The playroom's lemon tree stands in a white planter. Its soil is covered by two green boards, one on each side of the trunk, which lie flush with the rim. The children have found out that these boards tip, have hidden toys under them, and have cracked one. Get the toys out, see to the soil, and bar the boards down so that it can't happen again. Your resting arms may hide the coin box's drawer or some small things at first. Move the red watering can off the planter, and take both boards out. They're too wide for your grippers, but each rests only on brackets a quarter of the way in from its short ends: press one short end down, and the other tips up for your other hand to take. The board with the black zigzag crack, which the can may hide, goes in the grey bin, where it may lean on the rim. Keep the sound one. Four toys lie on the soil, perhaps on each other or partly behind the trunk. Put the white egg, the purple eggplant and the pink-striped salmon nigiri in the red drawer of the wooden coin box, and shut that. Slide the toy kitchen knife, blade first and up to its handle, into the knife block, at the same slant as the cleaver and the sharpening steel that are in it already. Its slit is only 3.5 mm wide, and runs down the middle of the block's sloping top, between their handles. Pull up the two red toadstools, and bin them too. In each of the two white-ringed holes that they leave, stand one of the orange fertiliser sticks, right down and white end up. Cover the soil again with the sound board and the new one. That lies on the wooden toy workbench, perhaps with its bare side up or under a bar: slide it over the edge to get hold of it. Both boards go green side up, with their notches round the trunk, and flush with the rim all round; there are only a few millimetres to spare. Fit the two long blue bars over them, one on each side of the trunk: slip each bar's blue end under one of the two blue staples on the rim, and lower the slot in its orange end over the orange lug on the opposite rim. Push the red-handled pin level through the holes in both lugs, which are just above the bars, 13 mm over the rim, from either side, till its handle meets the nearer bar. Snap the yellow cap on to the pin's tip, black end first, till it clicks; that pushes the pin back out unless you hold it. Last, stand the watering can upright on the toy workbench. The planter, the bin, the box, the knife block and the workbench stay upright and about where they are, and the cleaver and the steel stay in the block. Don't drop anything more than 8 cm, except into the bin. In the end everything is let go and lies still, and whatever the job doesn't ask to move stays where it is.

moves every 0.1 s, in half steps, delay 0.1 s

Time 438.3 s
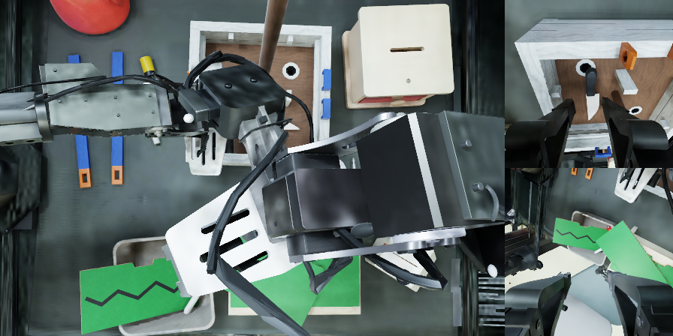C588 R492585233460588475416454472039 L493649272537593506500494600031

R505470512500506506500 L502494501
R507472514500506506500 L502494501
R507472511500504506500 L500496500
R505474510501502508500 L500494500
R505474510501502508500 L500496500
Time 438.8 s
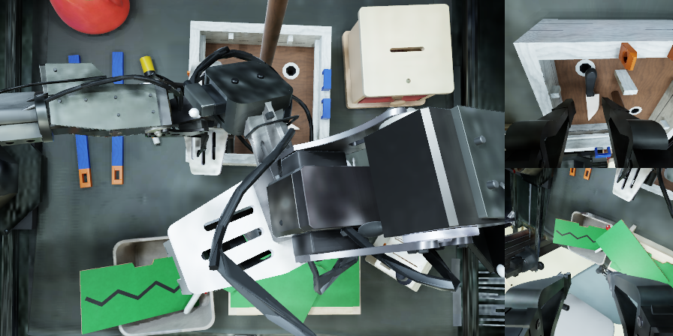C588 R492584233460588475415454474039 L493649272537593506500494600031

R505476510500502506500 L500494500
R504482511 L500494500
R503480508 L500494500
R502482507500502506500 L500494500
R502482507502500507500 L500494500
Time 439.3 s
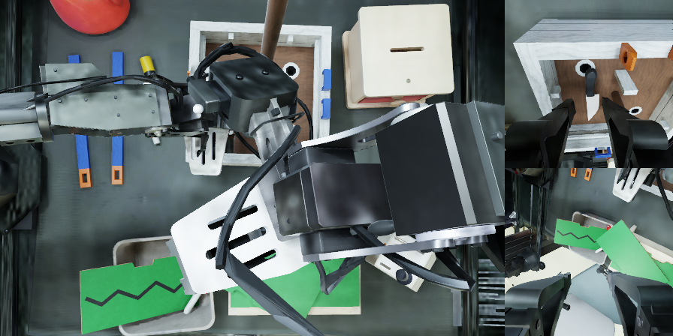C588 R493583234459588475415453474039 L493649272537593506500494600031

R501482508500500506500 L500494500
R502482507 L500494500
R502484507 L500494500
R502484507 L500494500
R502482507503502505500 L500494500
R501484508 L500494500
R502484507 L500494500
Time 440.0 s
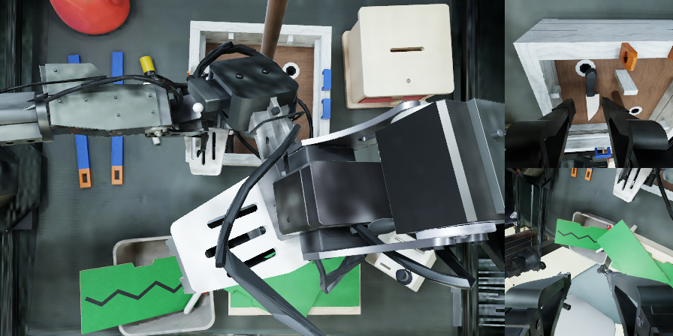C588 R493583234459588475415453475039 L493649272537593506500494600031

R503482505 L500494500
R502482504 L500494500
R502484504 L500494500
R502484504 L500494500
R502484504 L506506500
R502484507 L513518503
R502482507 L516530503
R503484503 L516532503
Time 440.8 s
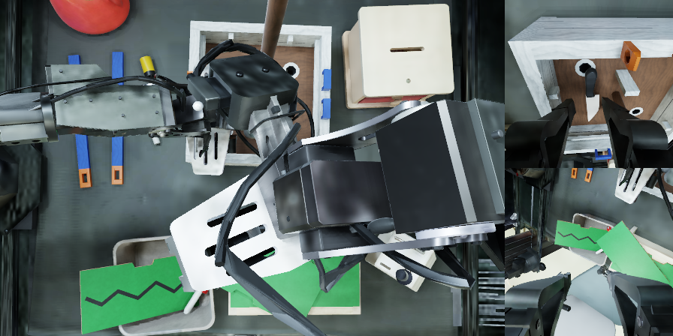C588 R493583234459588475415453475039 L494651272537593506500494600031

R503484503 L516528503
R503484503 L513524503
R503484503 L511520502
R503484503 L510516501
R503486503 L509514502
